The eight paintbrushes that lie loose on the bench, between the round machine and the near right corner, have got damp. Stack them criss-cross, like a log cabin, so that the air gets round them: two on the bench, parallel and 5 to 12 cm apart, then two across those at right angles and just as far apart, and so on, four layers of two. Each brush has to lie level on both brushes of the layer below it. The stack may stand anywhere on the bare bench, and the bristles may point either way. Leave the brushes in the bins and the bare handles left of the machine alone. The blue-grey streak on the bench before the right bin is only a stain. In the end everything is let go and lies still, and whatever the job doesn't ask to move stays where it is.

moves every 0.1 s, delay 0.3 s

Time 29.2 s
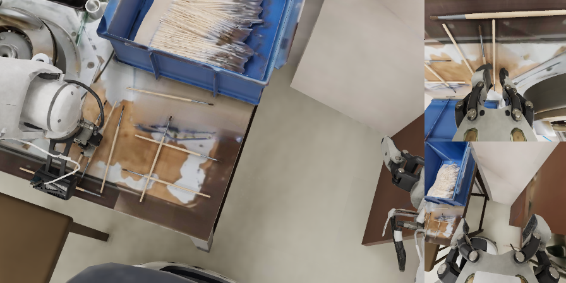C576 R581680295512560579599501484121e600681185 L444750312503600500406503534015e403620291

hold
hold
L500500500500501500484
L500500500500501500484
L500500500500500500493
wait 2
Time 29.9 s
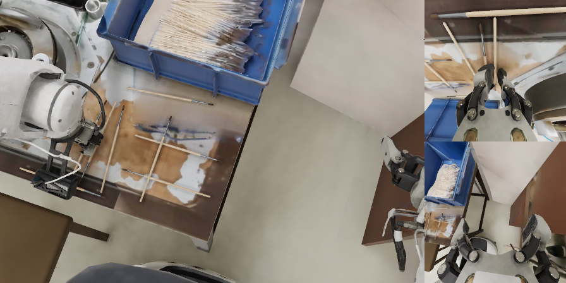C576 R581680295512560579599501484121e600681185 L444750312504600500406503535003e403619290

hold
L499495500
L499491500
L505484499
L511479497
L509486497
L505494499
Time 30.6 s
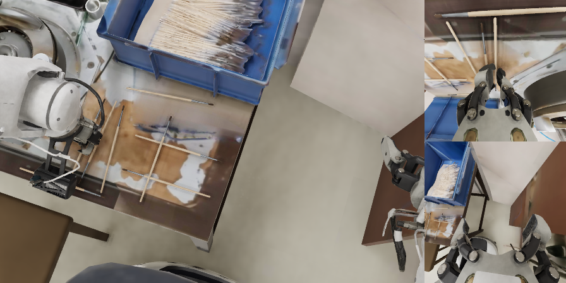C576 R581680295512560579599501484121e600681185 L444747312503600500406503535003e402618290

hold
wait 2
L514497496
L528495491
L527496492
L526499491
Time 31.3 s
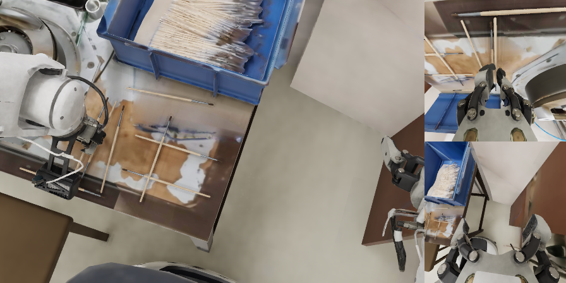C576 R581680295512560579599501484121e600681185 L448743311503600500406503534003e403616290

L530500490500499500498
L537500488
L523501492
L523501493
L529500491500499500498
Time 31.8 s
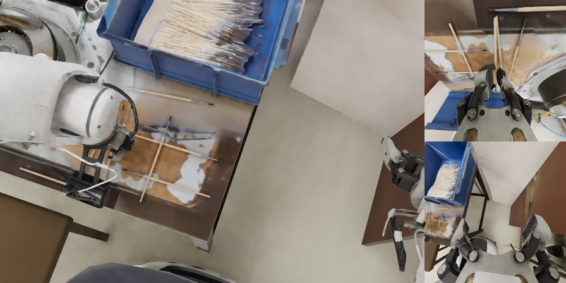C576 R581680295512560579599501484121e600681185 L463741306503600500406503533003e411617293

L538500488
L537500489500499500498
L537501489
L531501491
L526502491
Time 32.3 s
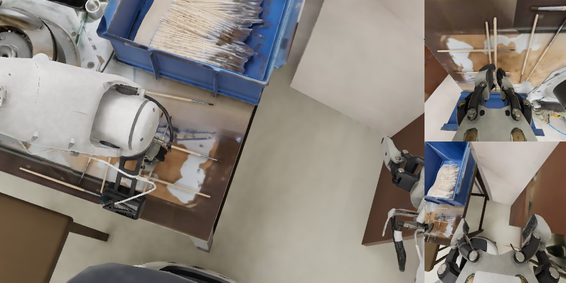C576 R581680295512560579599501484121e600681185 L477741302503600500405503532003e420621295

L523503493
L521503493500499499498
L513502496e518495499
L508505497e518494499
L504508502
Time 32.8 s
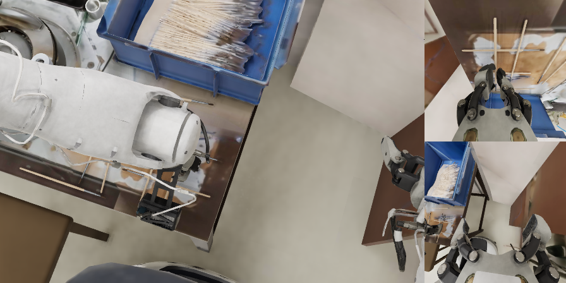C576 R581680295512560579599501484121e600681185 L490742298503600500405503531003e430624296

L503509501
L503508499
L502507499
L501506499e511498499
L501506499e511497498
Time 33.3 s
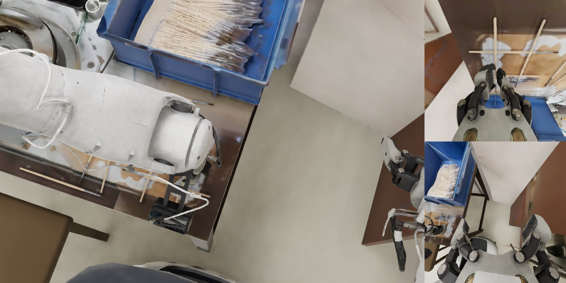C576 R581680295512560579599501484121e600681185 L494745297504600500405503531003e436624296

L500506502
L500506502
L499504500500500501514
L499502500500500500514
L500501500500500500511
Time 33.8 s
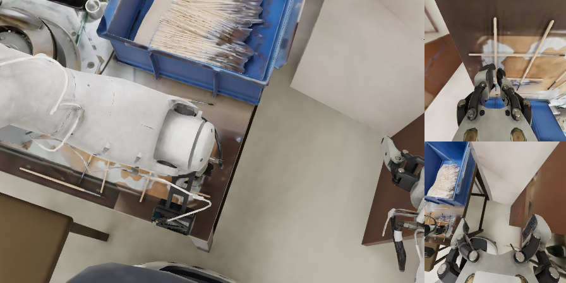C576 R581680295512560579599501484121e600681185 L494748297504600500405504530003e438625296

hold
hold
hold
hold
hold
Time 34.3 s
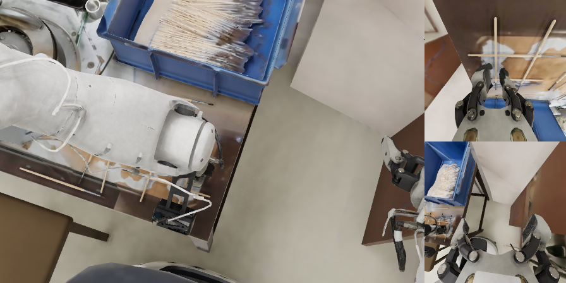C576 R581680295512560579599501484121e600681185 L494748297503600500405503530015e437625296

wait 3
L496489500500496500500
L493477500500491500500
L487479500500486499500
L480487498500483499500
L473495496500481500500e475492499
L473498495500481499500e479491498
L471499498500482500500
L470499498500482500500
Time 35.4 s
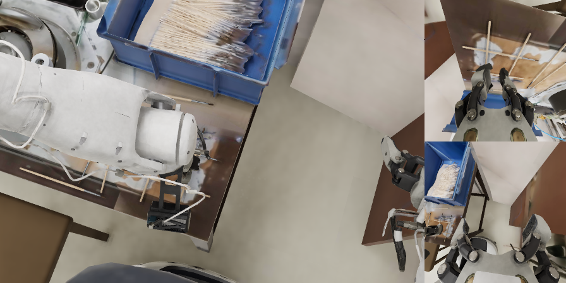C576 R581680295512560579599501484121e600681185 L485742296503600500400503504015e427622296

L472499498500481500500
L472499496499481500500
L472499497500481499500
L471499497500481499500e473497492
L471499497500481500500e474497491
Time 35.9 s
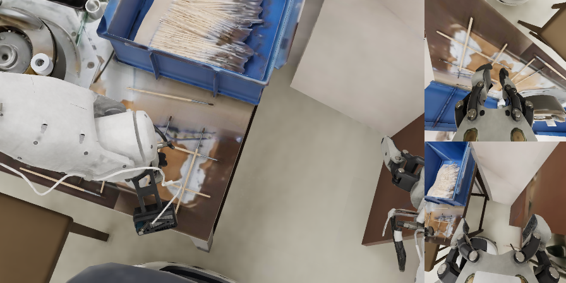C576 R581680295512560579599501484121e600681185 L471742295502600501405503470015e414621294

L472499498500481500500
L472499497500481500500
L472499497500481500500
L472499497500481500500
L472499497500481500500
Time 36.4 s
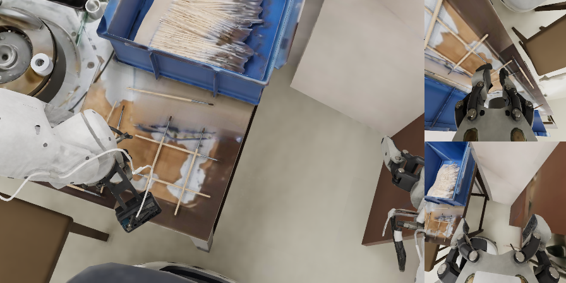C576 R581680295512560579599501484121e600681185 L456742294502600502420503440015e400621289

L472499497500481499500e466507479
L472499498500481499500e466508476
L475503497500481500500
L479505498500484500500
L483505497500488500500
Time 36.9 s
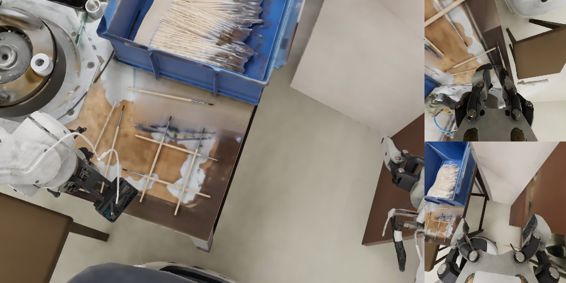C576 R581680295512560579599501484121e600681185 L441742292501600503445503416015e386622281

L490507498500491500500
L496509499500494500500
L497510500500495500500
L498508500500496500500
L499506501500497499500
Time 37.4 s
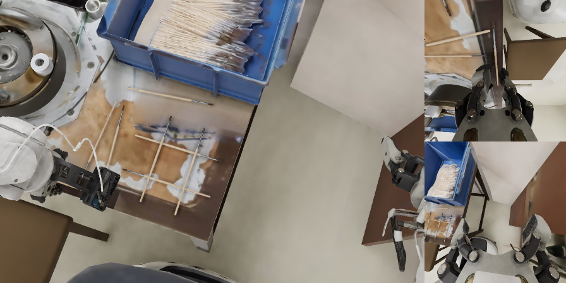C576 R581680295512560579599501484121e600681185 L434745291500600503464503407015e380624276

L501505501e499505499
L501505501
L501505501
L501505502
L501502502
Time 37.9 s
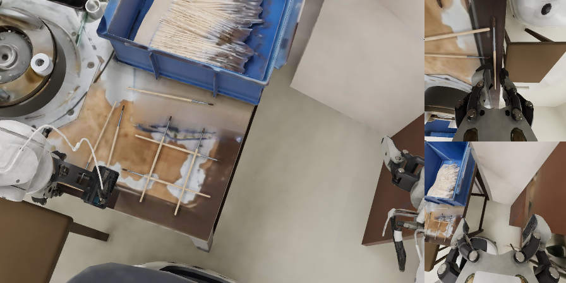C576 R581680295512560579599501484121e600681185 L433748291500600503468503405015e380626277

hold
hold
hold
L501500501500500500484
L501500501500500500484
L501500500500500500493
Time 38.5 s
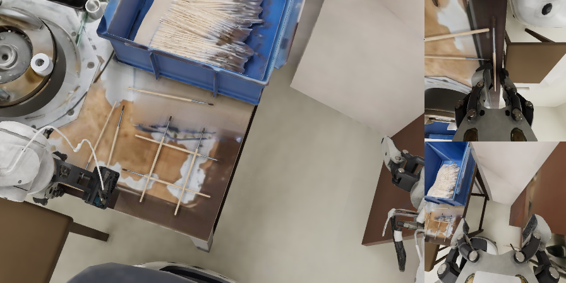C576 R581680295512560579599501484121e600681185 L433750291500600503468503405015e381627277

hold
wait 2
L500495500
L500491500
L506484500
L512479500
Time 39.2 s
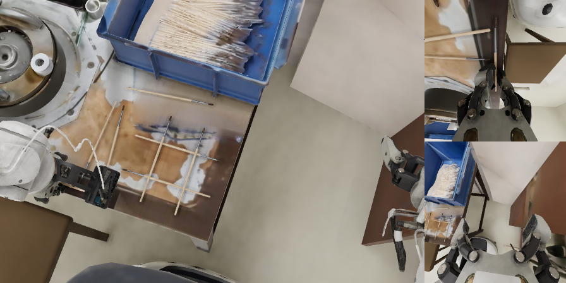C576 R581680295512560579599501484121e600681185 L433749291500600503468503405003e381627277

L510485501
L504494502
hold
hold
hold
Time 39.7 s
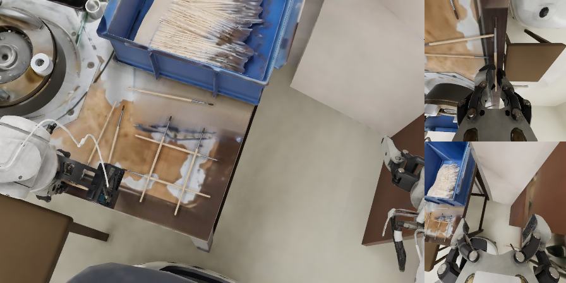C576 R581680295512560579599501484121e600681185 L436743291501600503468503405003e381625277

L514498499
L529496499
L525496500
L524499500
L530501500501499500498
L536500501
L536500500e527512516
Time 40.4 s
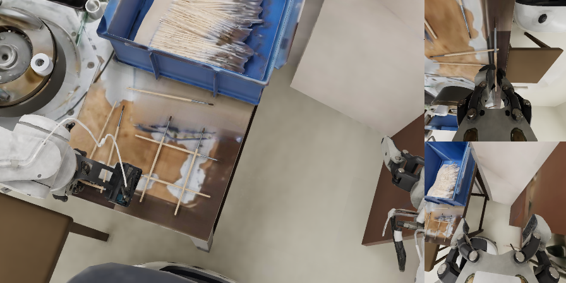C576 R581680295512560579599501484121e600681185 L446742291500600503468502405003e388625282

L537501501e527514514
L536501500
L536501500
L536501500500499500498
L528500500
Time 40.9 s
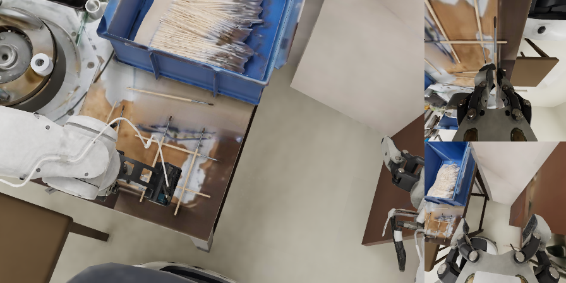C576 R581680295512560579599501484121e600681185 L464741291500600503469503405003e401629290

L523501501e516511504
L521502501e515512503
L520503499
L513502499
L508505500
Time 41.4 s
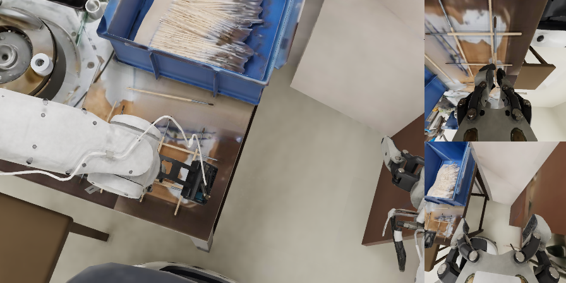C576 R581680295512560579599501484121e600681185 L477742292500600504469503405003e412632294

L506508500
L505508500
L505506500
L504505500
L503505500
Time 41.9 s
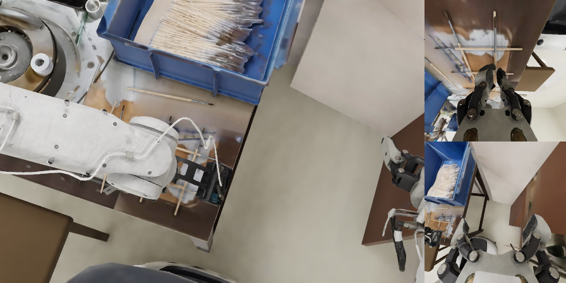C576 R581680295512560579599501484121e600681185 L481744292500600503469503405003e417635295

L501506501
L500507500
L500506500
L500504499500500500514
L500502500500500500514
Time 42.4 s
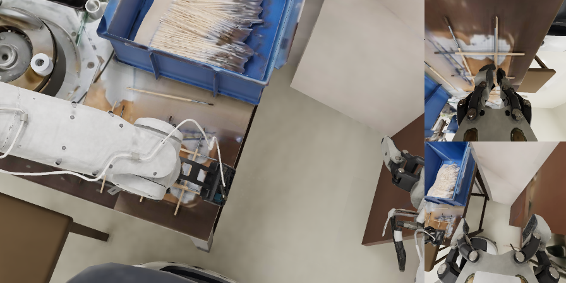C576 R581680295512560579599501484121e600681185 L483746292501600504469504405003e418637295

L500501499500500500511
hold
hold
hold
hold
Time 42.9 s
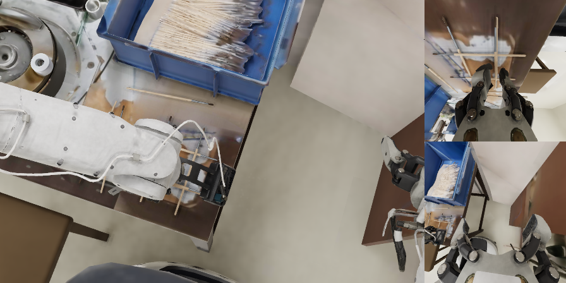C576 R581680295512560579599501484121e600681185 L483747292501600504470504405015e418636295

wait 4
L500487507503499499500
L500474513505499499500
L501479527508498498500
L503490536510497497500
L501497538510497497500
L500498538510497497500e492506498
L500499539510497497500e492508498
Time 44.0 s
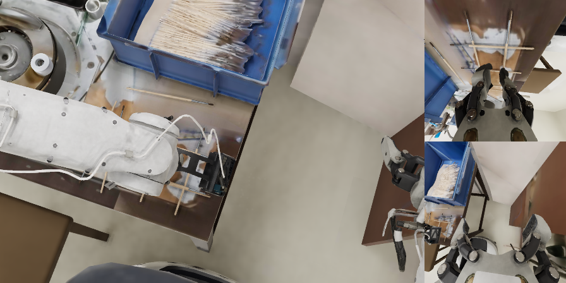C576 R581680295512560579599501484121e600681185 L483741301503599514472514405015e416634295

L500500536509497497500
L500500536510497497500
L499500537510497498500
L498501527507497499500
L499504522506498498500
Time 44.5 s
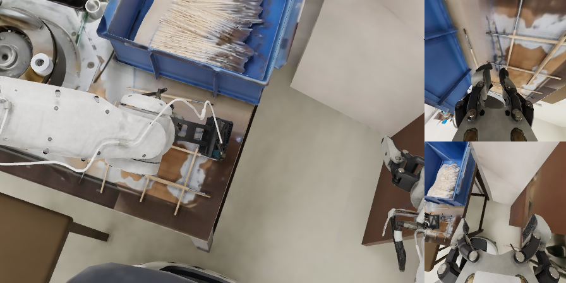C576 R581680295512560579599501484121e600681185 L483740320507594532477533408015e414635294

L500508520506499498500e500512499
L499509518505498499500e501513499
L500505510502498499500
L501505507502499500500
L502507507
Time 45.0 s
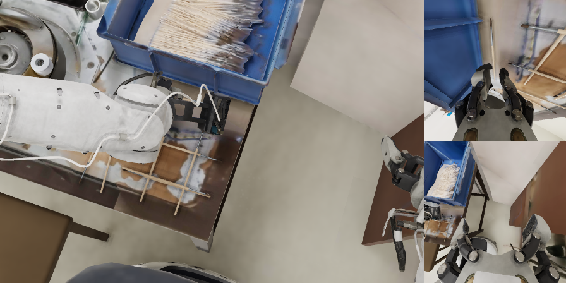C576 R581680295512560579599501484121e600681185 L482743332508590543481544412015e414638294

L501508505501500499500
L500507505
L499506504501499500500
L499505504
L500505503
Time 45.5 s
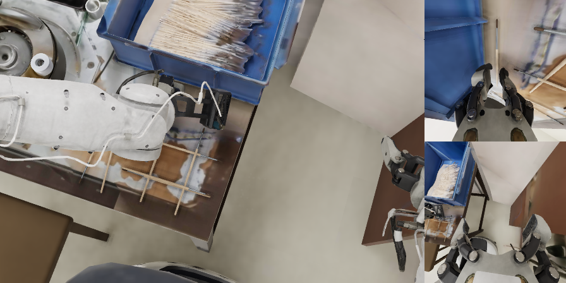C576 R581680295512560579599501484121e600681185 L483746334509589545482546413015e416641294

L500505504
L500504503
L499503501
hold
hold
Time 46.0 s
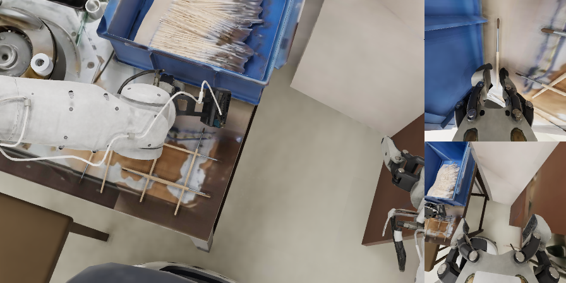C576 R581680295512560579599501484121e600681185 L484748336509588546482547413015e417642294

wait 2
L500501501500500500494
L500502501500500500494
L500503500
L500504500
L500503500500500500490
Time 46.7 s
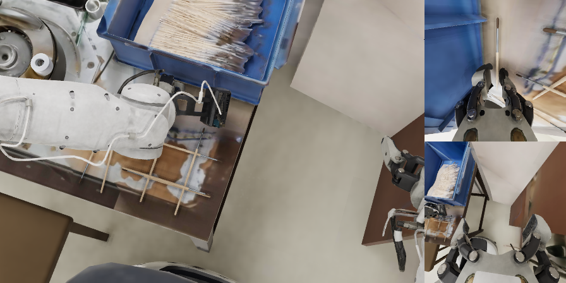C576 R581680295512560579599501484121e600681185 L483749336509588546482547413010e417643294

L499502499500500500491
hold
hold
hold
hold
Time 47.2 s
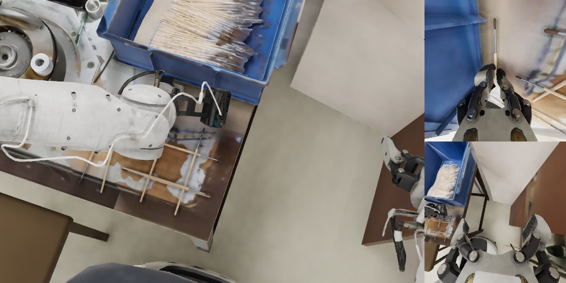C576 R581680295512560579599501484121e600681185 L483750336509588546482547414002e417643294

L499496497
L499491495
L498483493
L498478491
L500485494
L502494499
L501498501
L501498501
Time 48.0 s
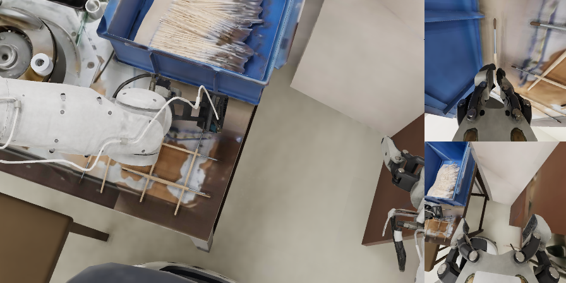C576 R581680295512560579599501484121e600681185 L482744332508588546482547413002e414640294

L501498501
L501498501
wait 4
L502495486497502501498
L505489472494503502498
L506491478496503501498
L506496478496503500498
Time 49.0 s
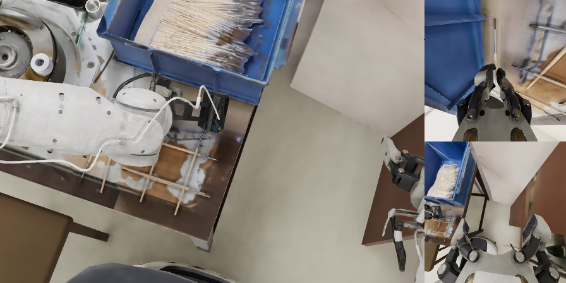C576 R581680295512560579599501484121e600681185 L482743330508589545481545413002e414639294

L505500470495504501498
L506500471495504501498
L506501475496503501498e501507499
L505502478496503501498e500509499
L504504478496503501498
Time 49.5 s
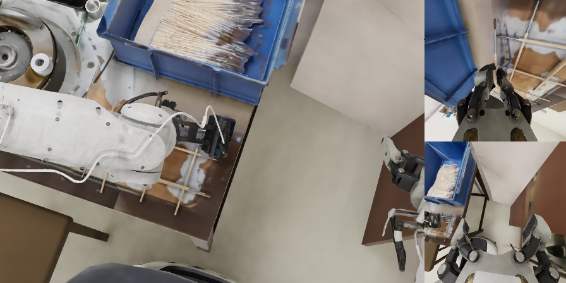C576 R581680295512560579599501484121e600681185 L485740317509593536476537410002e414638294

L501503487
L502507492498501501498
L502510496
L502510497498501500498
L501509498
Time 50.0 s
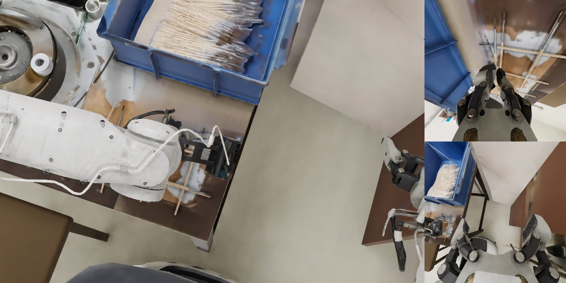C576 R581680295512560579599501484121e600681185 L487742309508595532472533410002e414640294

L500507498
L500507499
L500507500
L499508501
L499507500
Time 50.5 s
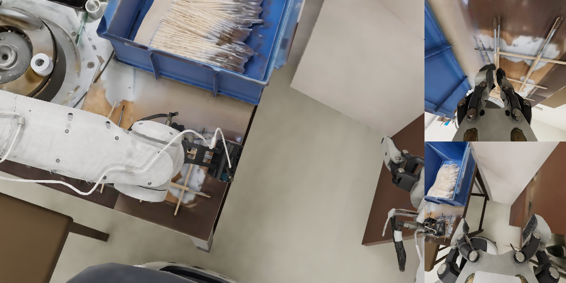C576 R581680295512560579599501484121e600681185 L488745309509595530472531409002e416642294

L500505500499501501515
L500503499499501501515
L500501499500500500511
hold
hold
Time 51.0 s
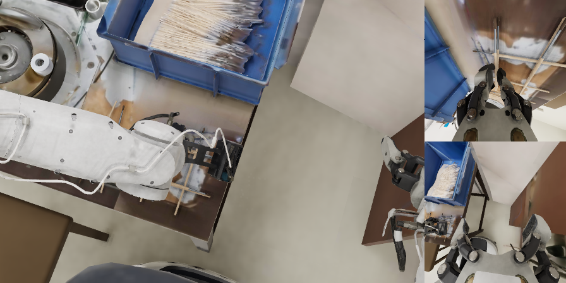C576 R581680295512560579599501484121e600681185 L488747309508595529471530409014e416643294

hold
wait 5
L498491497500505501500
L496482495499509502500
L492482498499514502500
L488487500499518503500
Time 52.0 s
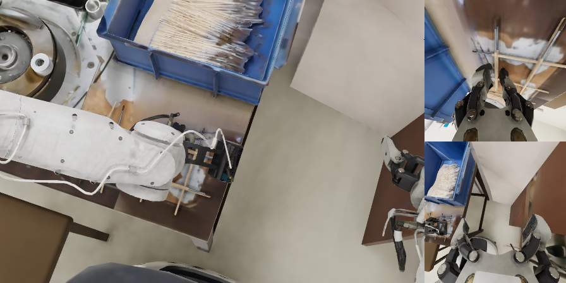C576 R581680295512560579599501484121e600681185 L488746308509595529469530410015e415641294

L483493502498519504500
L483495503498519503500
L482497505499518503500e482493495
L482498504498518504500e483496495
L483499502498518504500
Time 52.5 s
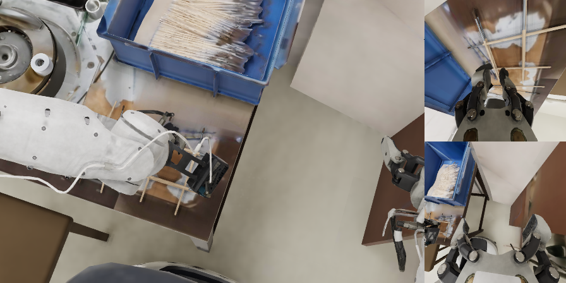C576 R581680295512560579599501484121e600681185 L482741307512597522440525424015e409635293

L484498504498518503500
L482499503498518503500
L482499504499518504500
L482499503498518504500
L482499503498518503500
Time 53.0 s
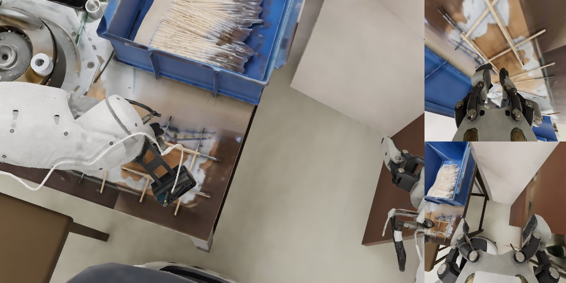C576 R581680295512560579599501484121e600681185 L473741308512598514416518449015e402631291

L481499504499518503500
L481499503498519504500e504480501
L482500503498518504500e509479502
L482501504499519504500
L484506502499519504500
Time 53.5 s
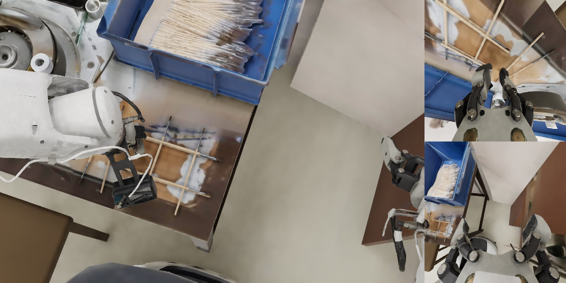C576 R581680295512560579599501484121e600681185 L464741307510599506403511481015e400626290

L486509502499518504500
L492506502499510503500
L496506502499507502500
L500507502500507501500
L499508501500506501500
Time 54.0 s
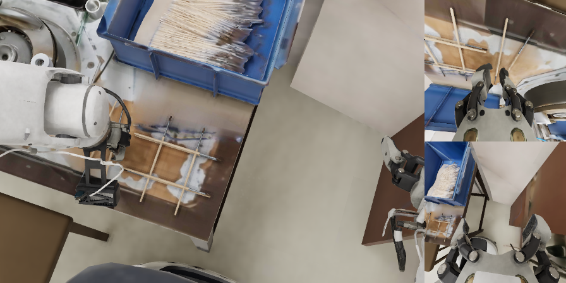C576 R581680295512560579599501484121e600681185 L457744308505600501401505510015e404620291

L499508499499506501500
L499505500499504501500
L500504501
L501505501
L501506500
